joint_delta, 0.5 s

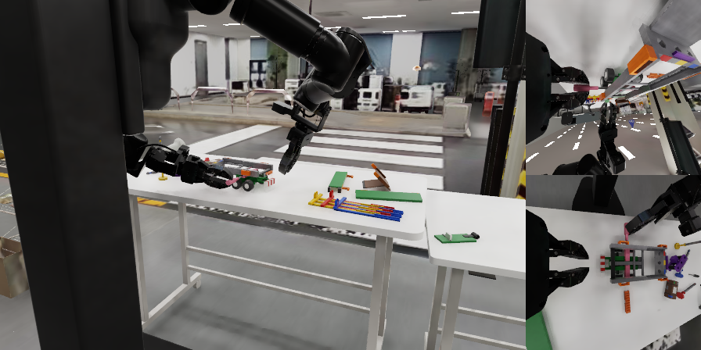R joints -39 -51 56 -94 -6 32 58, 447 -219 85, 5 41 -91, 99 -13 0, 20. L joints 3 19 -24 -86 75 38 -15, 348 -53 53, 40 -87 -30, -5 -34 94, 17. Camera -728 -628 412, 89 37 -27, 39 -92 0

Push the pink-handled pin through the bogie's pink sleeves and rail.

R500500500500500500500501 L468508474524524486504483
